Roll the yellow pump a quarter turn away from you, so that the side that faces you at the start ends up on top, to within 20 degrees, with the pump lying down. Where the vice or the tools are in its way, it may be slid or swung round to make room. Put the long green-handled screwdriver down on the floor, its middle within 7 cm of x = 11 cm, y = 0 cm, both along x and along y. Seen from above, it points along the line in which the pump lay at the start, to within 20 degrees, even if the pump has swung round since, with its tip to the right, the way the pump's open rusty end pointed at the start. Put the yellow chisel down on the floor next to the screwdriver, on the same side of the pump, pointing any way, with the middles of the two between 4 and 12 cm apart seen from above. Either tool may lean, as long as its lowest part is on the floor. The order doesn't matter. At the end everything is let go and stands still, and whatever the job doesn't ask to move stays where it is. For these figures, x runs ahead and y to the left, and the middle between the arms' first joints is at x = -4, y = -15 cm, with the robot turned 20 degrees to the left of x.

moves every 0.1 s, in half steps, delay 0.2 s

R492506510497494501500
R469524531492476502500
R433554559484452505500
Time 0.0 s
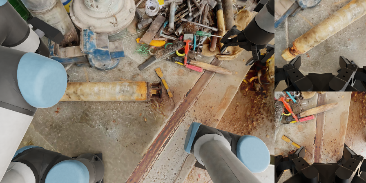C569 R586619327500600497582498443085 L431617310498600499584501445085

R383592586476424507500
R332634601467400507500
R354616581472416505500
R320646572469406506500
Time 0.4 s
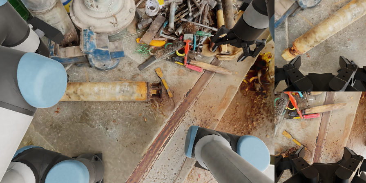C569 R577626335500600490592497462085 L431617310498600499584501445085

R295672551465400506500
R333642533472420505500
R318658515470418504500
R330652497473426503500
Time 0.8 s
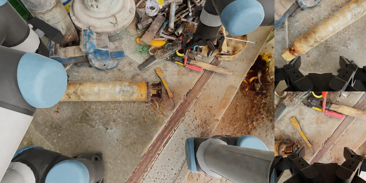C569 R555644344504597478600496501085 L431617310498600499584501445085

R355632488477438501500
R396598485484454500500
R436562487491472500500
R465534492496484500500
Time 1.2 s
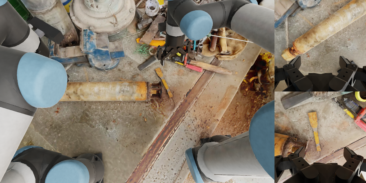C569 R536660344510595469596499530085 L431617310498600499584501445085

R484518496497492501500
R492508498
R497504498
hold
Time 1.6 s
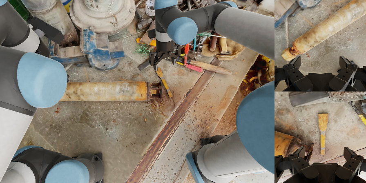C569 R532664344512594468593500536085 L431617310498600499584501445085

hold
hold
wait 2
R502512497500500500460
R503524495500500500460
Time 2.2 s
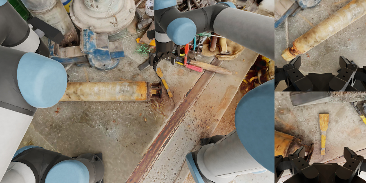C569 R532665343512594468593500536085 L431617310498600499584501445085

R504534493500500500460
R505544491
R505548491500500500460
R506550490498500499471
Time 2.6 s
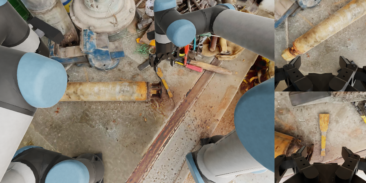C569 R532667343512594468593500536063 L431617310498600499584501445085

R506550490498500499486
R506550490498500499489
R505538491500500500493
R505536491
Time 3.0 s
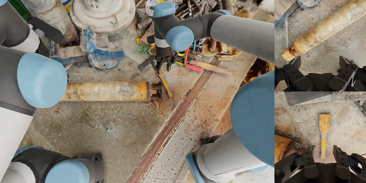C569 R532673342512594468593500537035 L431617310498600499584501445085

R506534490
R506534490
R506532490
R506532490
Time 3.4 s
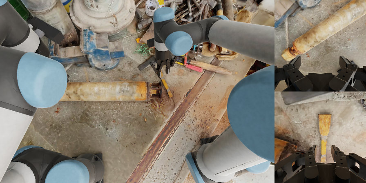C569 R532677341512594468593500537034 L431617310498600499584501445085

R508530490
R508526490
R507524492
R507522492
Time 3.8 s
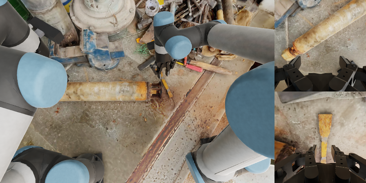C569 R533680340512594468593500537034 L431617310498600499584501445085

R506520494
R506520494
R506518494
R506516494
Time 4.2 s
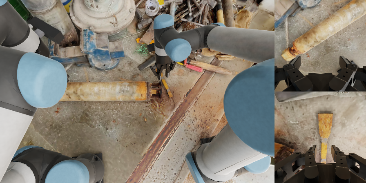C569 R533683339512594468593500537034 L431617310498600499584501445085

R506514494
R505512496
R505512496
R505512496
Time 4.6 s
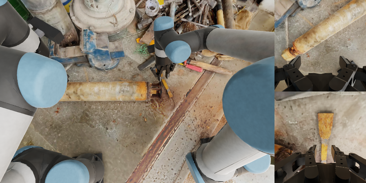C569 R533684339512594468593500537034 L431617310498600499584501445085

R505512496
R505512496
R505510496
R505510496
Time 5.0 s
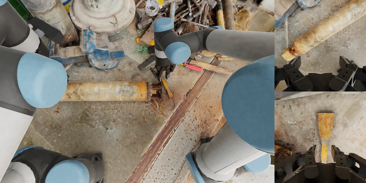C569 R533685338512594468593500537034 L431617310498600499584501445085

R505510496
R505510496
R505510496
R506510497
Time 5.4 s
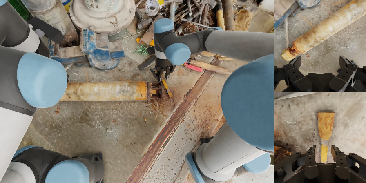C569 R533686338512594468593500537034 L431617310498600499584501445085

R505508498
R505506498
R504506497
R504504497
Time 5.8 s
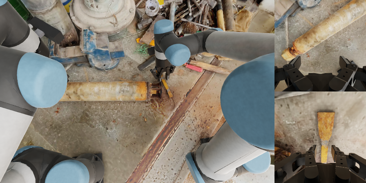C569 R534687338512594468593501537034 L431617310498600499584501445085

R504504497
R504502497
R503502499
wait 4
R500500500500500500493
R500502500500500500493
R500502500500500500466
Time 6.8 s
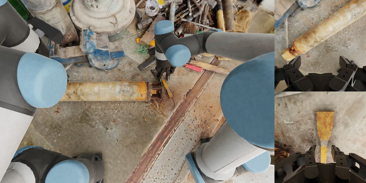C569 R534688337512594468593500537034 L431617310498600499584501445085

R500502500500500500466
R500502500500500500470
R500500500500500500473
R500500500500500500481
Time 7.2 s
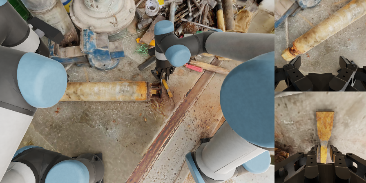C569 R534688338512594468593500537019 L431617310498600499584501445085

R500500500500500500483
R500500500500500500483
R500500500500500500483
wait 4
R499488502
R499476502
R498464503
R497454505
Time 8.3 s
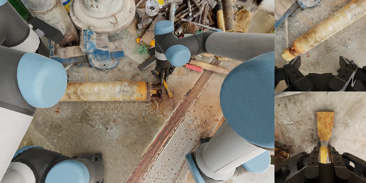C569 R534688337512594468593500537017 L431617310498600499584501445085

R498450508
R497446510
R497452510
R497450510
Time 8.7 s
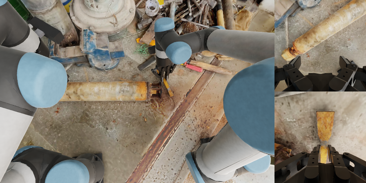C569 R534683338512594467593500537017 L431617310498600499584501445085

R497450510
R495446509
R495444509
R495444509
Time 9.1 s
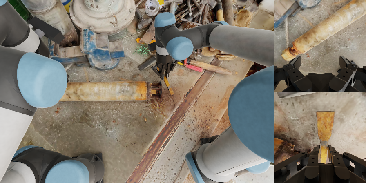C569 R534678338512594467593500537017 L431617310498600499584501445085

R495442509
R495450509
R495450509
R495448509
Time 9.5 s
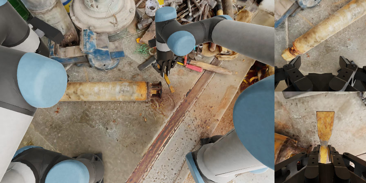C569 R534672339512594467593500536017 L431617310498600499584501445085

R495446509
R495444509
R495444509
R495442509
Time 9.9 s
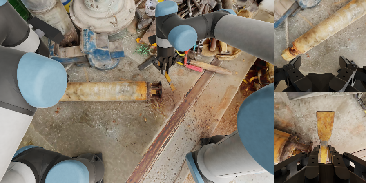C569 R533667340512594467593500536017 L431617310498600499584501445085

R496450507
R495460504
R496472503
R496480503
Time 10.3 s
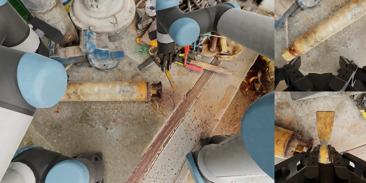C569 R533661341512594467593500536017 L431617310498600499584501445085

R496486503
R496490503
R496492503
R497494501
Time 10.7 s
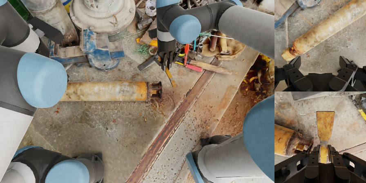C569 R533660341512594468593500536017 L431617310498600499584501445085

hold
hold
hold
hold
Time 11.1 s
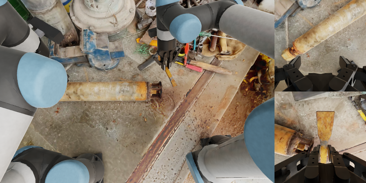C569 R533659341512594468593500537017 L431617310498600499584501445085

hold
R490502492500496500490
R463504472500482500490
R421504440500462500490
R378506398500440500490
R341508350500418500490
R318510305501400498490
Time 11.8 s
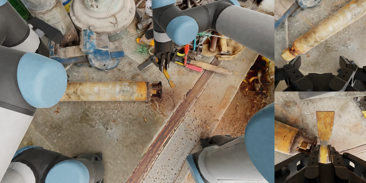C569 R527659337515594470589500545017 L431617310498600499584501445085

R356508335501418498490
R357508306501410498490
R364508280500402500490
R396508321498422499490
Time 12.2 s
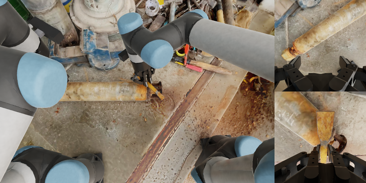C569 R507659316525594478567500574017 L431617310498600499584501445085

R401508296498414499490
R415506288499412497490
R426508280501412498490
R441508293501418498490
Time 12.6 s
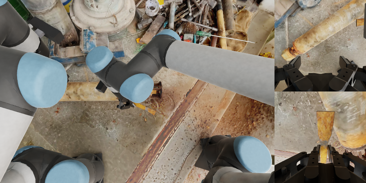C569 R493660293531594487537500593017 L431617310498600499584501445085

R462508334501436498490
R479506390501456498490
R490506435498474499490
R498504467498486499490
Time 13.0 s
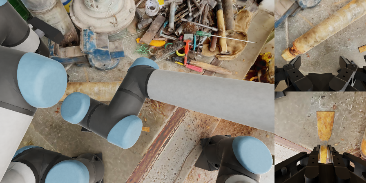C569 R485660269534594498506500600017 L431617310498600499584501445085

R500504484498494499490
R501504494
R502504497
R503504499
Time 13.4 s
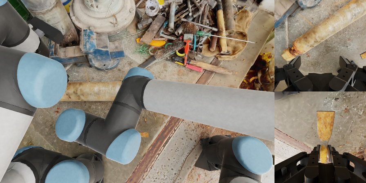C569 R485660265534594500500500600017 L431617310498600499584501445085

R503504499
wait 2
R500514500
R500524500
R499534502
R499542502
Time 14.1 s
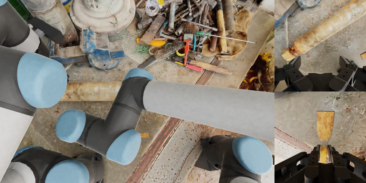C569 R485662265534594499500501600017 L431617310498600499584501445085

R499546502
R499548502
R499548502
R499548502
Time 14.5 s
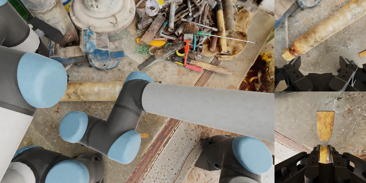C569 R485667265535594499500501600017 L431617310498600499584501445085

R499548502
R499546502
R499544502
R499542502
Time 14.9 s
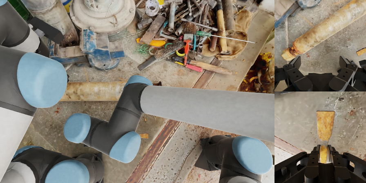C569 R485673265535594499500501600017 L431617310498600499584501445085

R499538502
R499534502
R499530502
R499528502
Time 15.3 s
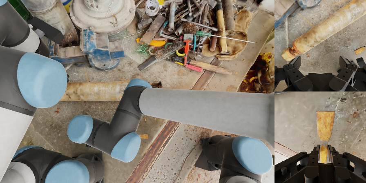C569 R485678265535594499500501600017 L431617310498600499584501445085

R499526502
R497524501
R497520501
R497518501
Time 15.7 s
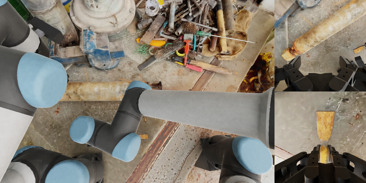C569 R485681265535594499500501600017 L431617310498600499584501445085

R499516502
R499514502
R499514502
R499512502
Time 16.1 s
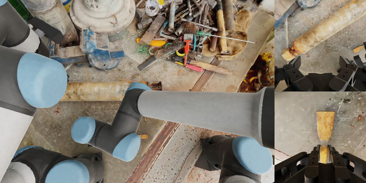C569 R485683265535594499500501600017 L431617310498600499584501445085

R499512502
R499510502
R499508502
R497508501
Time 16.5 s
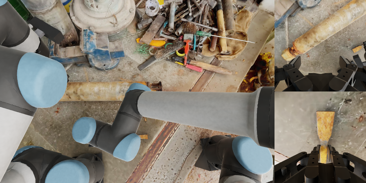C569 R485685265535594499500501600017 L431617310498600499584501445085

R497508501
R497508501
R499508502
R499508502
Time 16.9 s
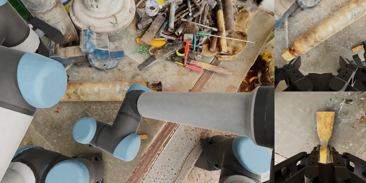C569 R485686265535594499500501600017 L431617310498600499584501445085

R499508502
R499508502
R499508502
R499506502
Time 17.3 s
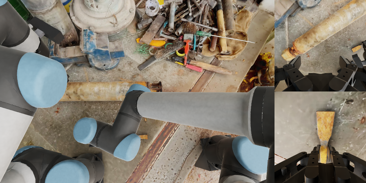C569 R485687265535594499500501600017 L431617310498600499584501445085

R497504501
hold
hold
hold
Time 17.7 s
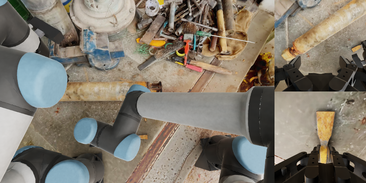C569 R485688265535594499500501600017 L431617310498600499584501445085

hold
R499498502502500501527
R499498502502500501527
R499498502502500501527
R499498502502500501527
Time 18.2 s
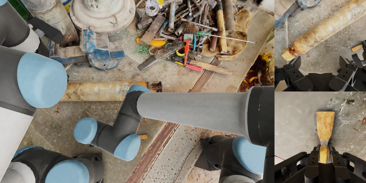C569 R485688265535594499500501600017 L431617310498600499584501445085

R499498502502500501525
R499498502500500500510
hold
hold
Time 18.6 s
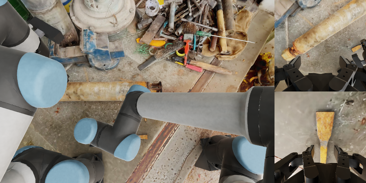C569 R485688265534594500500500600044 L431617310498600499584501445085

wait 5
R497488501
R498476499
R500466500
R500458500
R500454500
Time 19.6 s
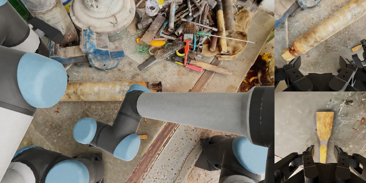C569 R485686265534594500500500600044 L431617310498600499584501445085

R500452500
R500450500
R500456500
R500468500
